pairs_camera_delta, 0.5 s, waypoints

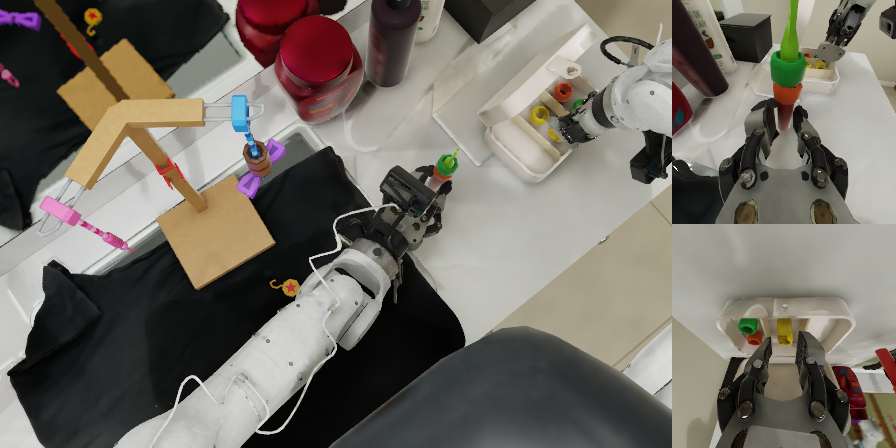R 357 -153 984, -16 5 99, -72 68 -15, 34. L 149 -63 953, 60 -72 35, 79 59 -15, 20. Camera 980, 0 -21 -98

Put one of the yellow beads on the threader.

R: position x=-1 y=+2 z=+11 rotation rx=+0.0 ry=+0.0 rz=+0.1 grip=-1 | L: grip=-20
